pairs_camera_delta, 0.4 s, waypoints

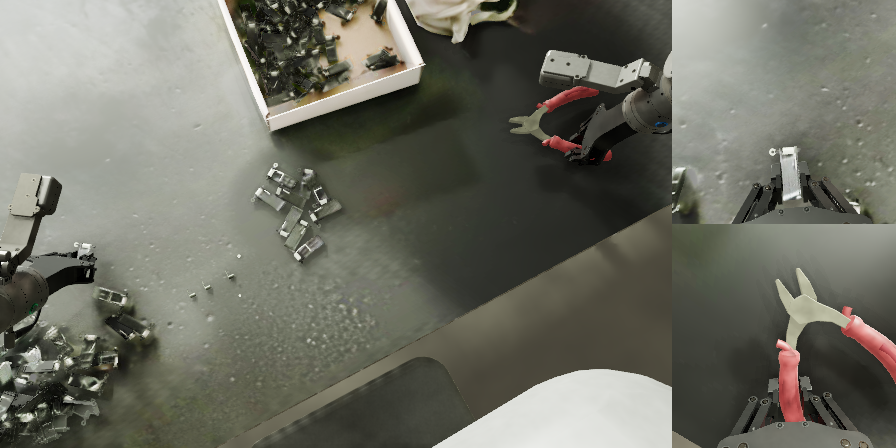R 353 -112 935, -23 22 95, 38 -88 30, 19. L -356 47 881, 7 -20 98, 99 13 -4, 16. Camera 885, 0 -33 -95

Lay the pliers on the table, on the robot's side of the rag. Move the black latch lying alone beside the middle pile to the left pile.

R: position x=+2 y=+4 z=+14 rotation rx=+0.1 ry=+0.1 rz=+0.0 grip=-19 | L: position x=+0 y=+5 z=+14 rotation rx=-0.1 ry=+0.1 rz=+0.0 grip=-16
